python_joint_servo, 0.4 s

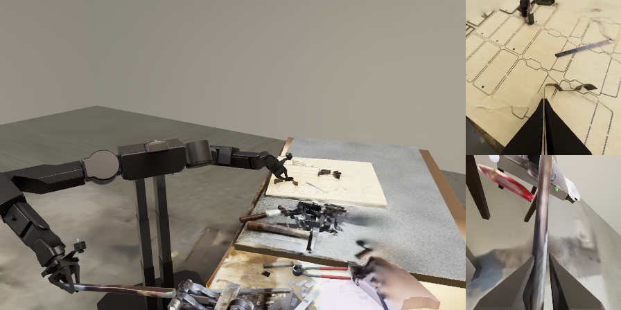R joints -33 87 57 -114 -44 5 14, 512 -359 47, 76 34 -56, 63 -60 49, 21. L joints -62 -34 71 113 58 48 -61, 97 700 45, 10 65 -75, 98 -18 -2, 2. Torso joints 80. Base. Camera 1503 -306 799, -84 41 -34, 44 90 0
right.servo_j([-0.583, 1.512, 0.987, -1.987, -0.764, 0.088, 0.241])
right.gripper.move(0.021)
left.servo_j([-1.074, -0.591, 1.245, 1.970, 1.005, 0.834, -1.063])
left.gripper.move(0.002)
torso.move(0.080)
base.move(0.000, 0.000, 0.000)

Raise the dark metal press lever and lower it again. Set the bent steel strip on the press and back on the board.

right.servo_j([-0.590, 1.514, 0.981, -1.991, -0.765, 0.096, 0.249])
right.gripper.move(0.000)
left.servo_j([-1.065, -0.580, 1.237, 1.963, 1.005, 0.823, -1.048])
left.gripper.move(0.000)
